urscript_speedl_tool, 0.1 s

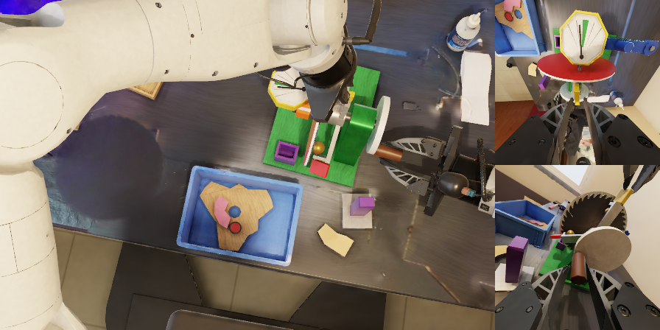R 230 966 252, -85 32 41, 22 -50 84, 30. L 140 822 306, 38 93 -2, 17 -5 98, 23. Camera 1068, 0 97 23, 100 0 0

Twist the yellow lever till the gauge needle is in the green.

speedl(in_tool([-0.002, -0.007, 0.001, 0.00, 0.00, 0.00]), a=5) # right
rq_move(142) # right
speedl(in_tool([0.005, -0.003, 0.016, 0.00, 0.00, 0.00]), a=5) # left
rq_move(188) # left
